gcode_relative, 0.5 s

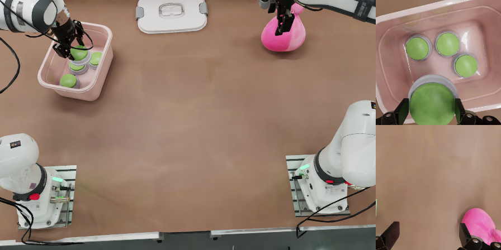R 394 -324 410, 1 1 -100, 99 10 1, 84. L 467 372 215, -5 -4 -100, 89 -46 -2, 66. Camera -272 -23 1195, 39 -1 -92, -5 -100 -1

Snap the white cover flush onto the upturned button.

T1 G91 G1 X0.0 Y0.1 Z-0.5 A0.0 B0.0 C0.0 S84.2
T2 G91 G1 X-1.0 Y0.5 Z-100.2 A-0.1 B-0.3 C0.2 S27.5
